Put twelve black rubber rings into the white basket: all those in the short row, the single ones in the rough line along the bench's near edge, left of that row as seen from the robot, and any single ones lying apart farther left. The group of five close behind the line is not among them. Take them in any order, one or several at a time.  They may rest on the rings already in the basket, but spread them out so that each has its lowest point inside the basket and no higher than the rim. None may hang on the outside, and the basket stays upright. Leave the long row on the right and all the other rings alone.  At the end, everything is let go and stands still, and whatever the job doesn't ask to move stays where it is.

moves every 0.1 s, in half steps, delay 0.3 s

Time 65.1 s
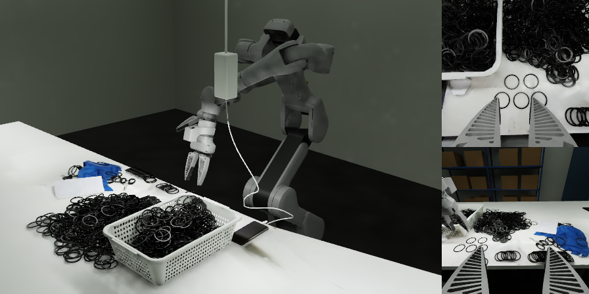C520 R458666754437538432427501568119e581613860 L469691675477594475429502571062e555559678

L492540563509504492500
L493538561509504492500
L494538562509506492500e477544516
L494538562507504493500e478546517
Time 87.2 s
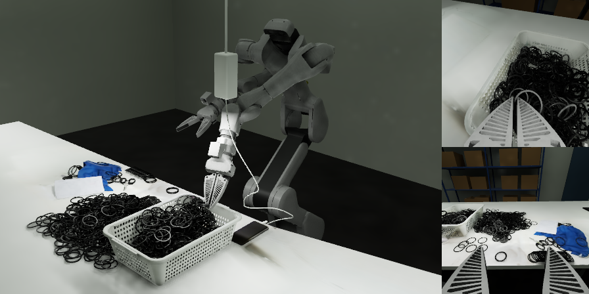C520 R458666754437538432427501568119e581613860 L487686606476577441407500538004e570560667

L505514482
L504512486
L503508489
L502506490
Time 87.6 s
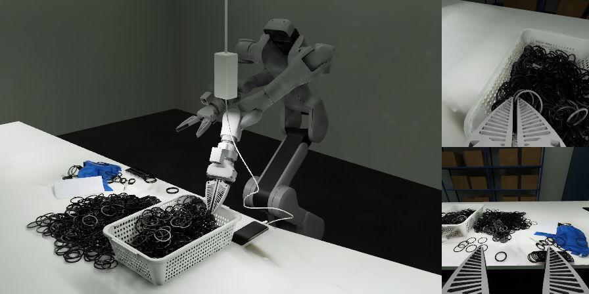C520 R458666754437538432427501568119e581613860 L488689603476577441407500537004e570563667

L502506490
L502508490
L503508489
L503504492
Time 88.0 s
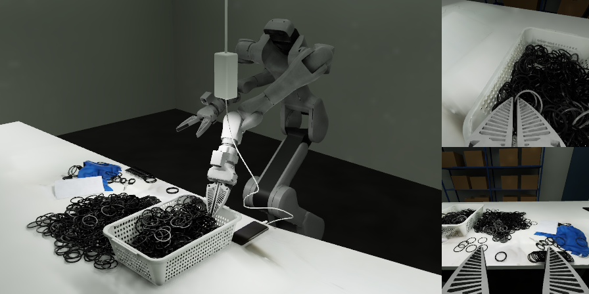C520 R458666754437538432427501568119e581613860 L488691602476577441407499537004e569564667

L502500496
L502498496
L500498494
L500498494
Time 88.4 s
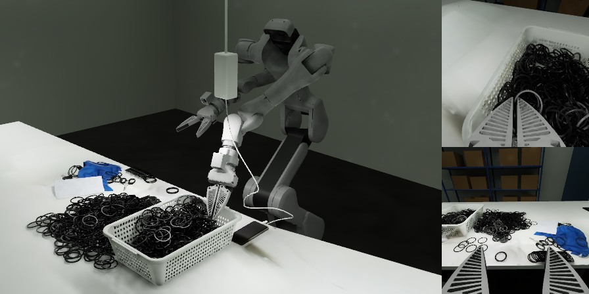C520 R458666754437538432427501568119e581613860 L489692601476577441407500537004e569565667

L502498496
hold
Le493496504
Le493496504
L493494501
L496498501
hold
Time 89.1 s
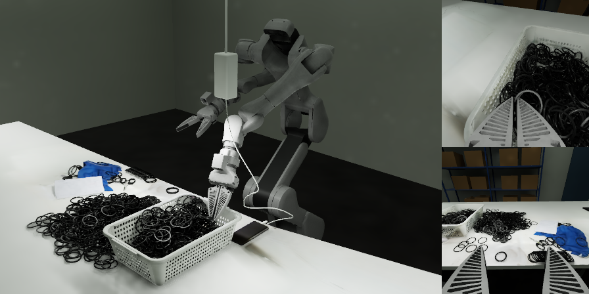C520 R458666754437538432427501568119e581613860 L490692600476576440407501538004e569565667

hold
hold
hold
L501498499500500500531
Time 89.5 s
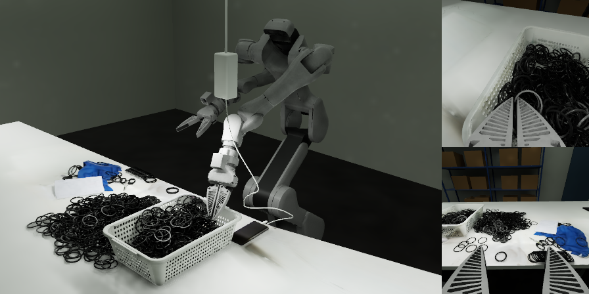C520 R458666754437538432427501568119e581613860 L489692601476577440407500538004e568565667

L501500499500500500531
L501500499500500500522
L503502500500500500505
hold
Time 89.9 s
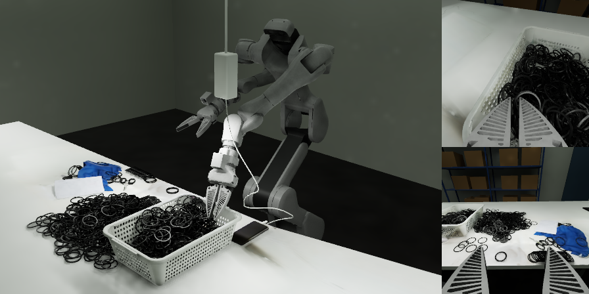C520 R458666754437538432427501568119e581613860 L489692601476576440407500538031e568565667

hold
hold
L490490504
L480480505
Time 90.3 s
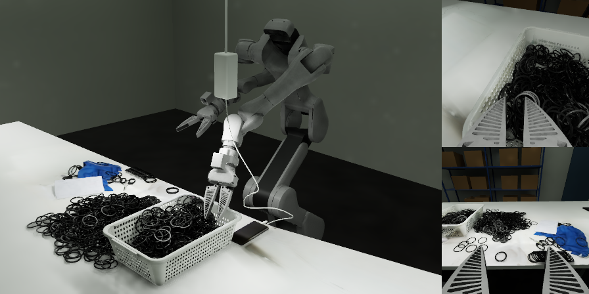C520 R458666754437538432427501568119e581613860 L489692601476576440407500537034e568564667

L480470526
L488468546
L487470560506504497500
L486470562509508495500
L488474565510510493529
L490480566510510493529
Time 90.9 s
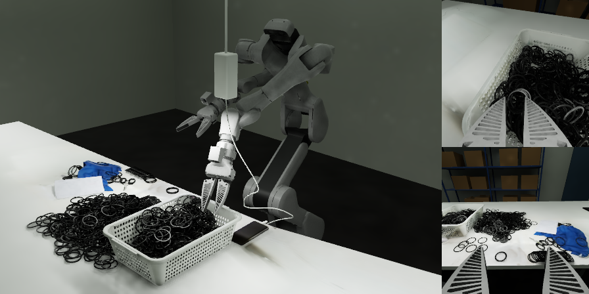C520 R458666754437538432427501568119e581613860 L486686608476578442407500538034e568560668

L490484566510510493516
L491486568512510492500
L492492569510510491500
L492496569510510491500
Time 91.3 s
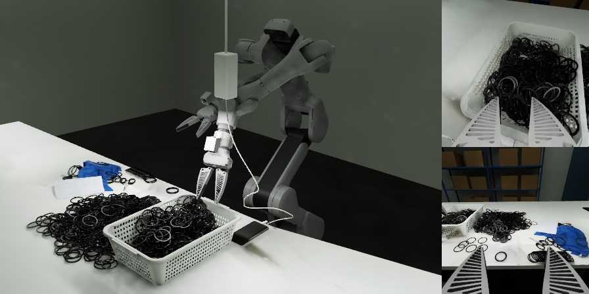C520 R458666754437538432427501568119e581613860 L484683620476582448410501543061e569555670

L495504572513512491500e500498500
L496508571513512491500e503504497
L505522568513512491500
L508526568513512491500
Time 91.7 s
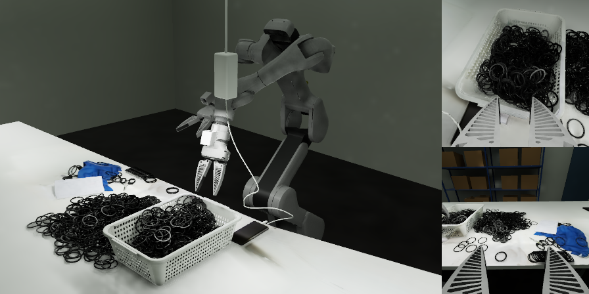C520 R458666754437538432427501568119e581613860 L482681635477588458414502550062e569552671

L505532568515512489500
L501538567513512491500
L497546556513512491500
L493552552513512491500
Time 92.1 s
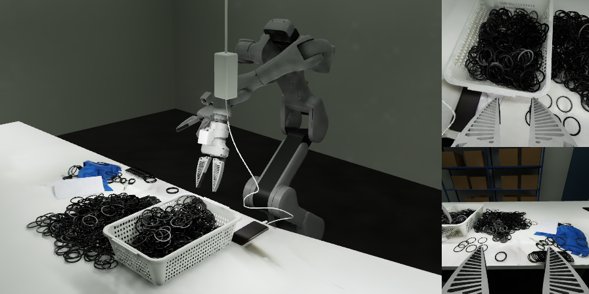C520 R458666754437538432427501568119e581613860 L483685648480593468418502557062e567553671

L481556539513510491500
L473558533513510491500e460560509
L465558521512510492500e455570513
L473562509509510492500
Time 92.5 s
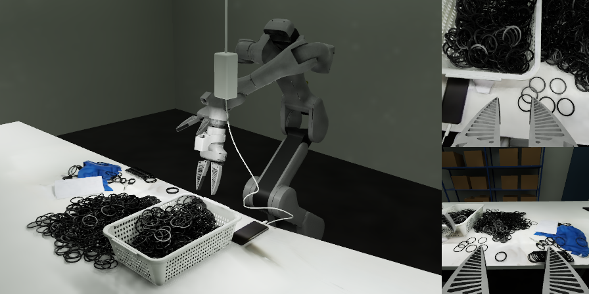C520 R458666754437538432427501568119e581613860 L481694657484596477422502563062e562559673

L481542506506506495500
L483532505504506496500
L483530502504506496500
L484530501503506497500e478546517
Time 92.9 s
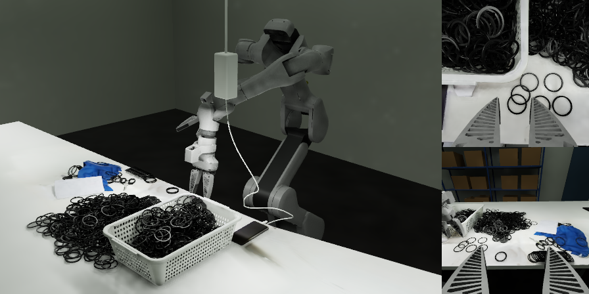C520 R458666754437538432427501568119e581613860 L475704660487598485425500567062e554570676

L487526504503504497500e484542512
L499526501
L501522501
L499516501
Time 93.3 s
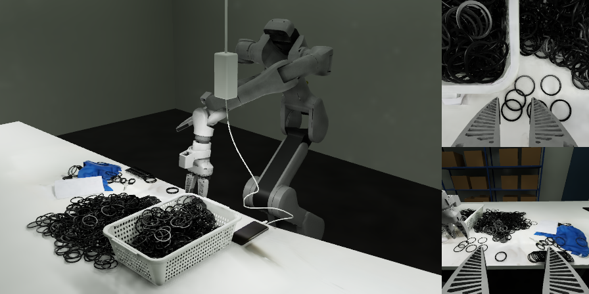C520 R458666754437538432427501568119e581613860 L471708659487598488427499568062e549576680

L499514501
L499512501
L500514500
L500514500
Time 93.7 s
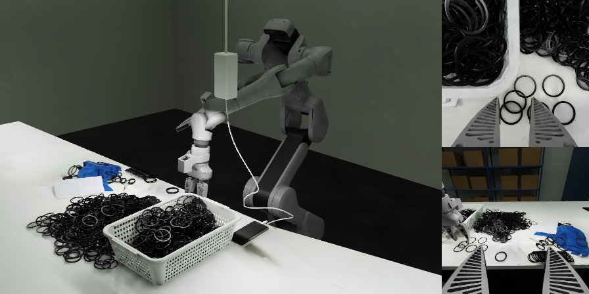C520 R458666754437538432427501568119e581613860 L471711659488599488427499568062e547580681

L503510500
L503506500e503512497
L503502500e504510496
L509506498
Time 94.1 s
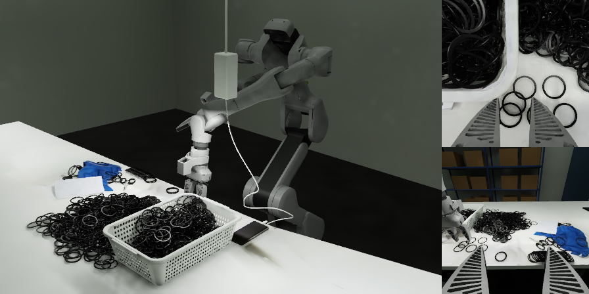C520 R458666754437538432427501568119e581613860 L470713659488599489427499568062e546581682

L506504497
L504502499
L503502497
hold
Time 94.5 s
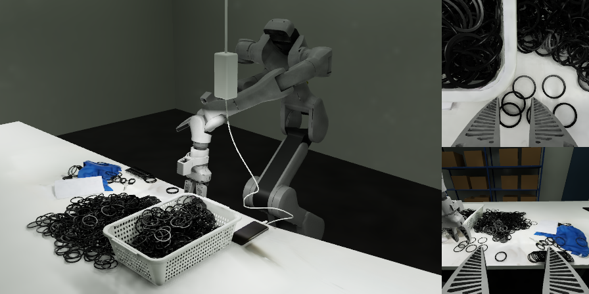C520 R458666754437538432427501568119e581613860 L470713660488599489427499569062e547582682

hold
hold
hold
L500504500
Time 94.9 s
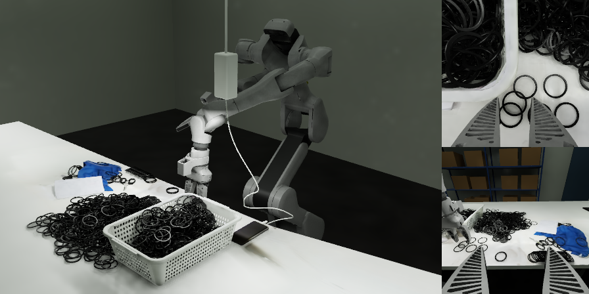C520 R458666754437538432427501568119e581613860 L470714659488599488427500569062e547583682

L503508500
L501512501
L500512503501502499500
L500512500
L500510503500502500496
L500510503e504508496
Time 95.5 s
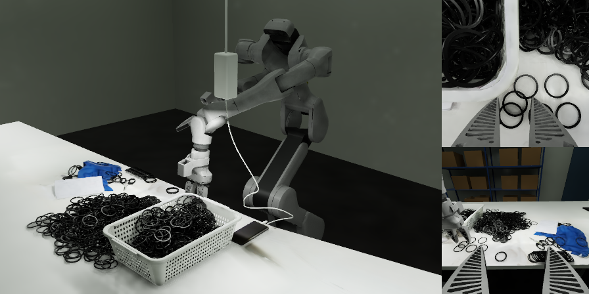C520 R458666754437538432427501568119e581613860 L471715659489599488428500569062e547584682

L500506503
L503504500
hold
hold
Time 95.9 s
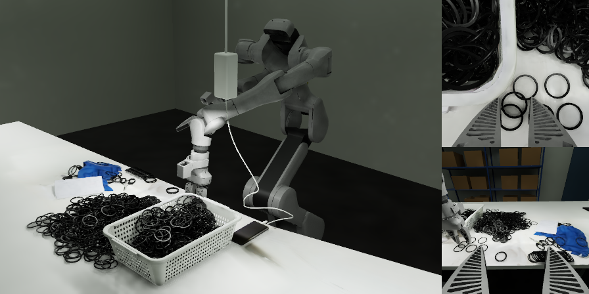C520 R458666754437538432427501568119e581613860 L471717660489599489428500570058e546585683

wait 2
L500500500500500500485
L500500500500498500485
L500500500500498500494
hold
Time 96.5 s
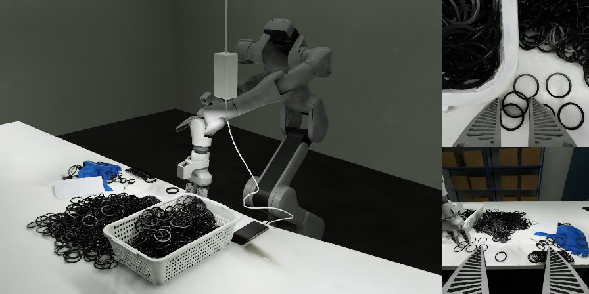C520 R458666754437538432427501568119e581613860 L471717659489599489428500570050e546585683

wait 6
L500502500500500500512
L500502500500500500512
L501500501500500500508
L500500503
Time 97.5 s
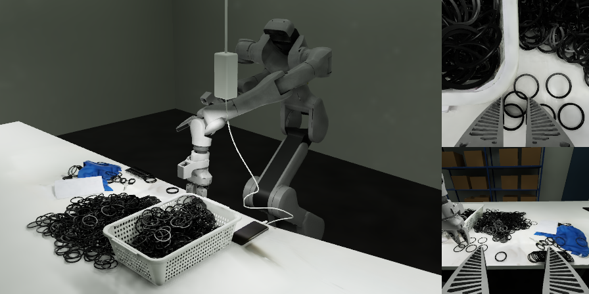C520 R458666754437538432427501568119e581613860 L471717659489599488428500570048e546585683

hold
hold
hold
L500500497
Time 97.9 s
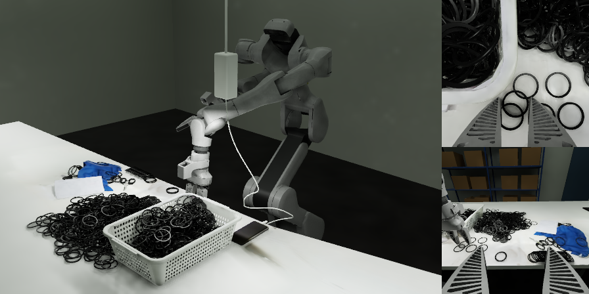C520 R458666754437538432427501568119e581613860 L471717660489599489428500570057e546585683

L499502499
hold
L500504506
L501504504
L501502504
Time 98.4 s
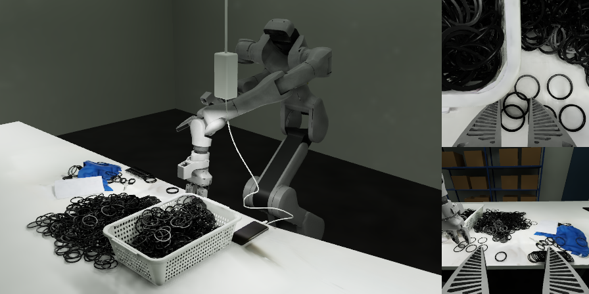C520 R458666754437538432427501568119e581613860 L471717659489599488428500569057e546586683

L501502504
L501502504
hold
hold
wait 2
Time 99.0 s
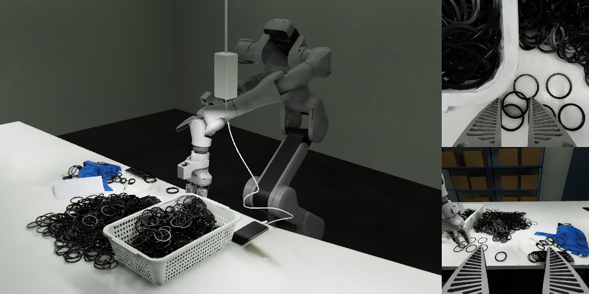C520 R458666754437538432427501568119e581613860 L471717660489599488428500570057e546586683

hold
L500500500500500500487
L499500499500500500487
L499500499500500500493
L500500500500500500493
L500500500500500500494
L500500500500500500504
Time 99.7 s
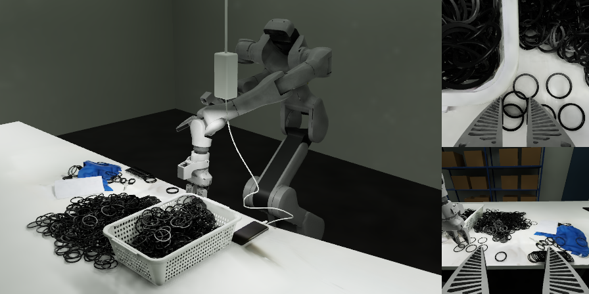C520 R458666754437538432427501568119e581613860 L471717659489599488428500569050e546586683

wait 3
L504482504
L508464506
L522436512497500503500
L535418517494500503500
L542402505491502502500
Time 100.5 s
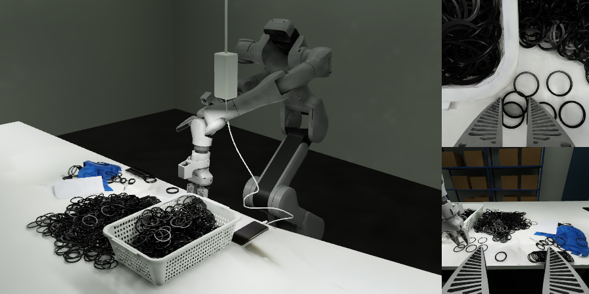C520 R458666754437538432427501568119e581613860 L472716660490599488429501570050e548584681

L546394488490502504500
L535398455488502505500
L519406426487502504500e536424495
L507430418489502502500e511438509
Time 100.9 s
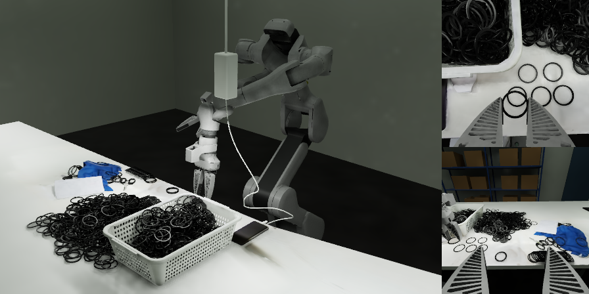C520 R458666754437538432427501568119e581613860 L481698663489598483431504572050e560570671

L492440432491504502500
L494464457
L495474456494502503500
L494474443493502501500e491478514
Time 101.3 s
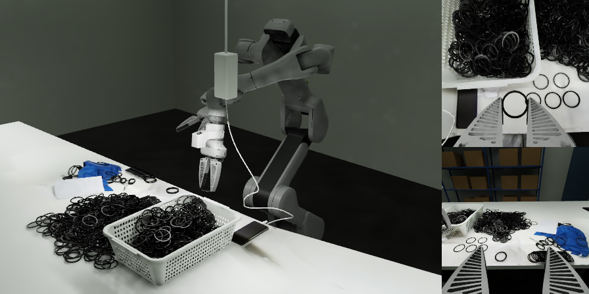C520 R458666754437538432427501568119e581613860 L484684649487596476432508572050e566559670

L496476430493502501500e485478516
L488472433491504502500
L492484432491504502500
L498496432493502501500
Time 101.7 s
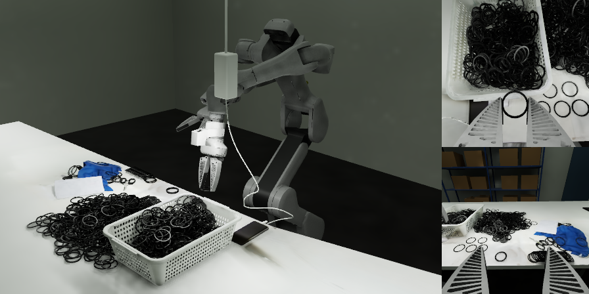C520 R458666754437538432427501568119e581613860 L484681638486595473433511573050e566557671

L502502460
L501514472497500500500
L502522469497502500500
L505524466
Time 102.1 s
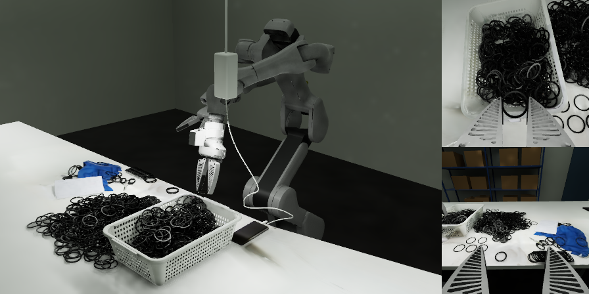C520 R458666754437538432427501568119e581613860 L483679626484594468433514573050e564557672

L502514482
L503516489497502500500
L502518490
L502520490
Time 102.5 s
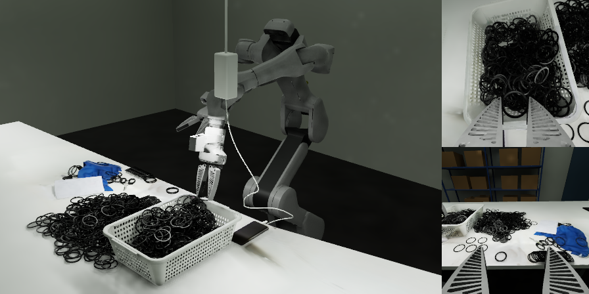C520 R458666754437538432427501568119e581613860 L483682620484593467434515574050e562559672

L501514489
L500512492
L500510494
L500510494
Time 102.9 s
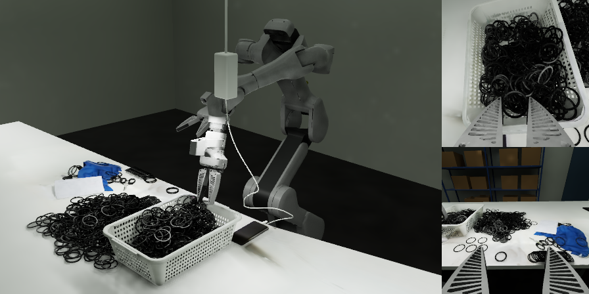C520 R458666754437538432427501568119e581613860 L483685618484593466435515574050e562561672

L497510494
L499510496
L500508497
L500502497
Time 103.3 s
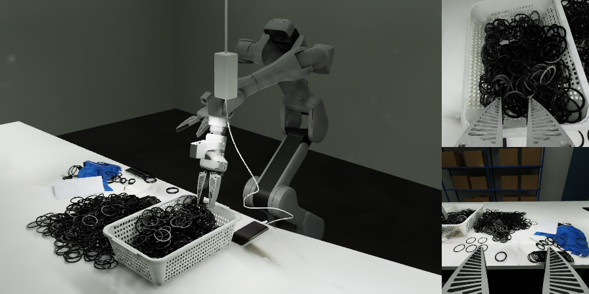C520 R458666754437538432427501568119e581613860 L483687617484593466435515574050e561563672

hold
hold
hold
hold
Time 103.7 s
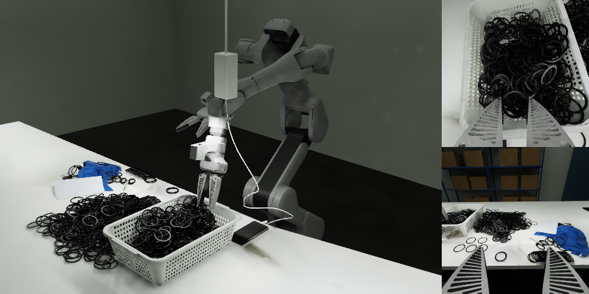C520 R458666754437538432427501568119e581613860 L484688617484593467435515574050e561563672

hold
L497488500497500500514
L497476503497500500509
L483458535500500500505
L471444564
L467450571504502502511
L468466566504502502511
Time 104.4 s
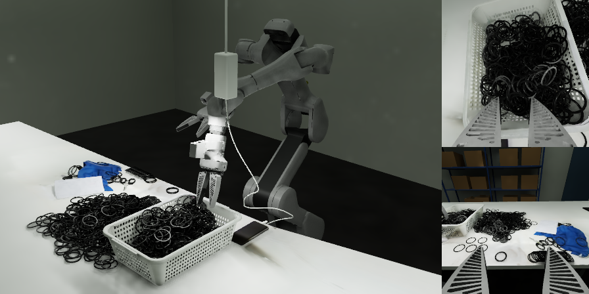C520 R458666754437538432427501568119e581613860 L483685619485592465435517574059e561561673

L471482564504502502506
L470490568
L471496569
L469498571504502502500
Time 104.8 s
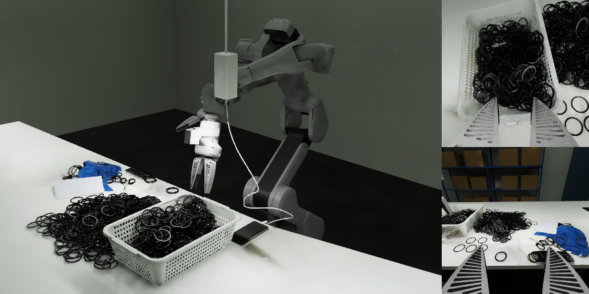C520 R458666754437538432427501568119e581613860 L477677632484593467435515575068e560556675

L471498569506502500500
L472498568506502500500
L472502571
L474506572506502500500e478494523
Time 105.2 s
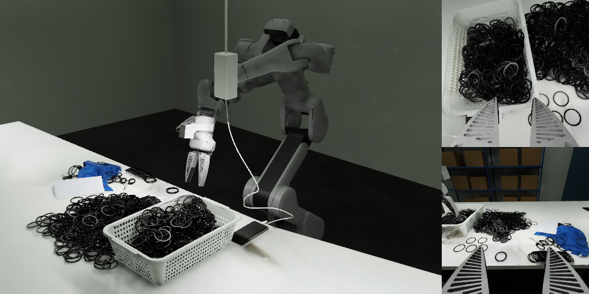C520 R458666754437538432427501568119e581613860 L472677645483594469436513576068e558555677

L474510572506504500500e475496526
L472508568
L472516568504502502500
L474522569506502500500
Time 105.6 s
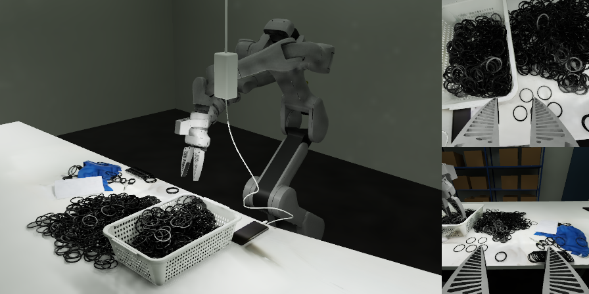C520 R458666754437538432427501568119e581613860 L466678657482594472437511577068e553555681

L478530568507502499500
L477532564506502500500
L478536563
L478538563506502500500
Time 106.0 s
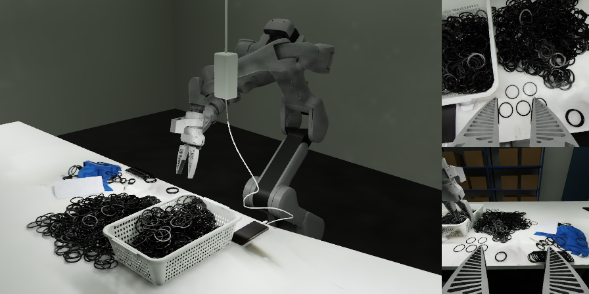C520 R458666754437538432427501568119e581613860 L461681670481595474438509578068e549557685

L478540563507502499500
L480540561507502499500
L480542564506502500500
L480542564506502500500
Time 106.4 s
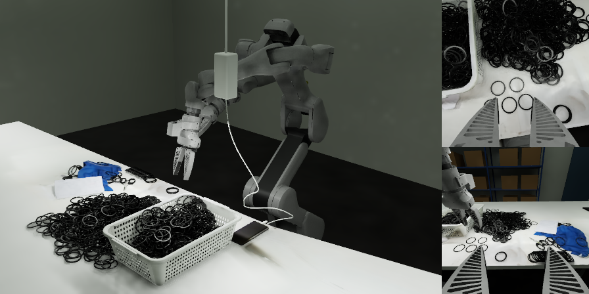C520 R458666754437538432427501568119e581613860 L456688680480595477440507579068e544562689

L478540563
L477540561506502500500e480546523
L478540563506502500500e482550522
L486546559
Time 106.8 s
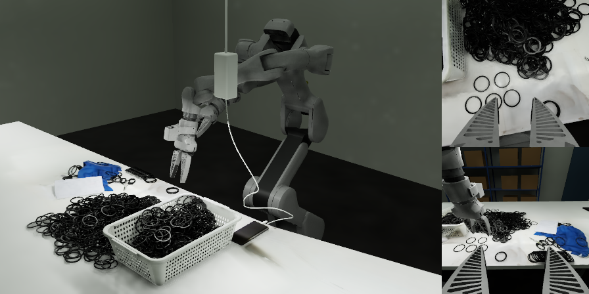C520 R458666754437538432427501568119e581613860 L452695690480596479440505580068e540568694

L484546560504502499500
L483538556
L489526539
L494524532503504500500e493530517
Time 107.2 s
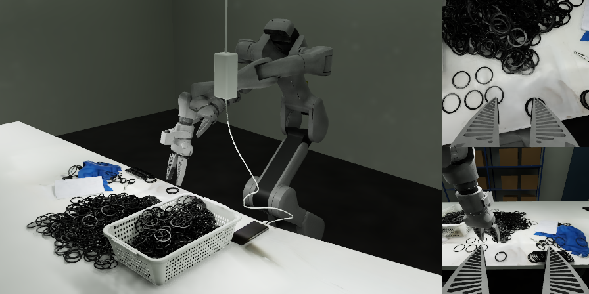C520 R458666754437538432427501568119e581613860 L447702701479596482441502581068e536576699

L493524528e495532512
L497526530
L500522524
L499516520
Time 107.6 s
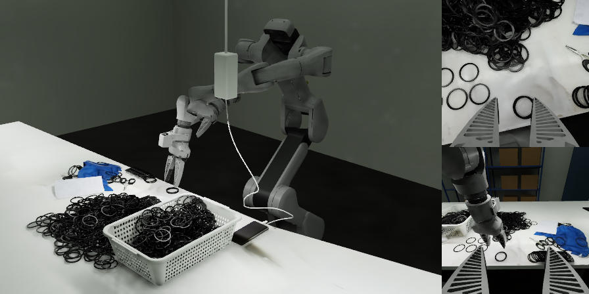C520 R458666754437538432427501568119e581613860 L444708708477596483442500581068e533581705

L499516511
L501514510
L502514509
L501512507
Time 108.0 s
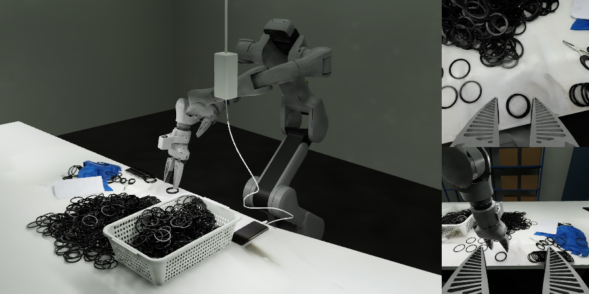C520 R458666754437538432427501568119e581613860 L443711711478596484442500581068e532585708

L501512507
L501512507
L503510506
L504504504
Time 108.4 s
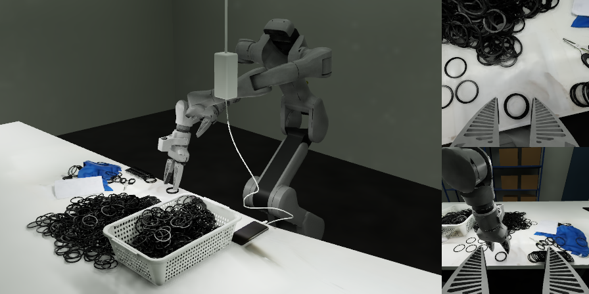C520 R458666754437538432427501568119e581613860 L443713712478596484442500581068e532587710

L503502503
hold
hold
L503502503
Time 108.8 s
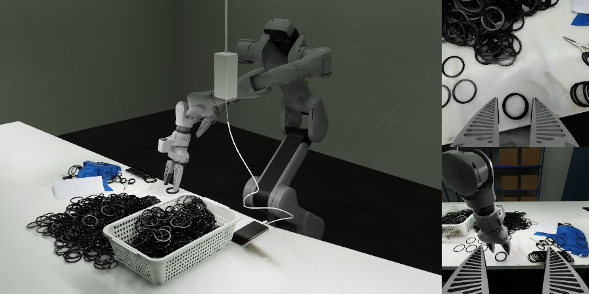C520 R458666754437538432427501568119e581613860 L443714713478596484442500582068e532588711

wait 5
L500506500501500499500
L501510501
L501512501
L501512501
L501510501
L501508501
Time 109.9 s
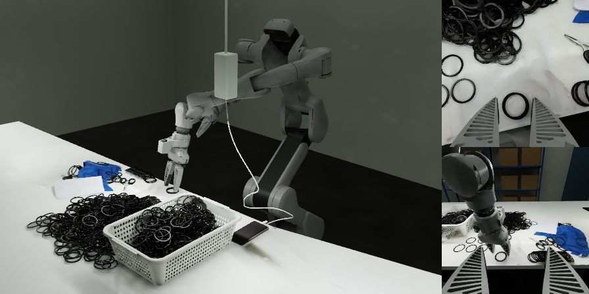C520 R458666754437538432427501568119e581613860 L443716713479596485442500582068e531589712

L500508500
L500504500
Le503506492
Le503506492
